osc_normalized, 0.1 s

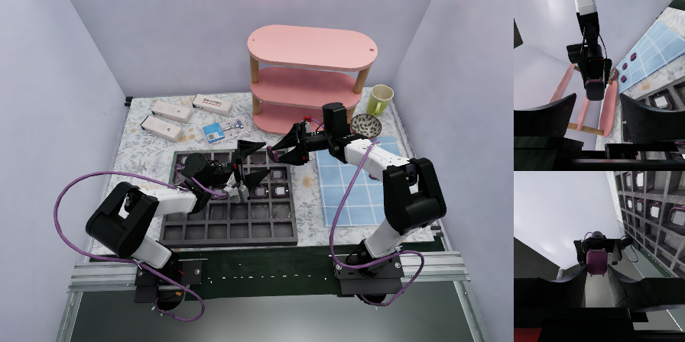R 283 -39 232, 3 98 -22, -40 -19 -90, 40. L 266 -1 227, 10 -99 11, -42 -14 -90, 90. Camera -197 9 938, 51 1 -86, -2 -100 -3

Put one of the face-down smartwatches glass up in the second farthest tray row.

[-0.005, -0.002, 0.001, 0.006, 0.005, 0.004, 0.37, 0.005, -0.009, -0.014, 0.000, 0.004, -0.001, -1.00]
